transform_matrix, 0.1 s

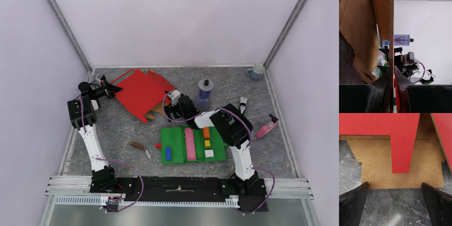R 414 28 22, 66 59 -46, 67 -75 0, 86. L 517 322 78, 47 -88 0, 2 1 100, 2. Camera -153 -5 970, 50 4 -87, 2 -100 -4
right matrix: 0.347 0.667 0.660 0.414 0.308 -0.745 0.591 0.028 0.886 -0.001 -0.464 0.022; gripper: 0.086
left matrix: 0.880 0.017 0.474 0.517 0.474 0.006 -0.881 0.322 -0.018 1.000 -0.003 0.078; gripper: 0.002

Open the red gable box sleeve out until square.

right matrix: 0.364 0.667 0.650 0.411 0.324 -0.745 0.583 0.026 0.873 -0.001 -0.487 0.001
left matrix: 0.880 0.018 0.474 0.517 0.474 0.007 -0.881 0.322 -0.019 1.000 -0.003 0.078; gripper: 0.000
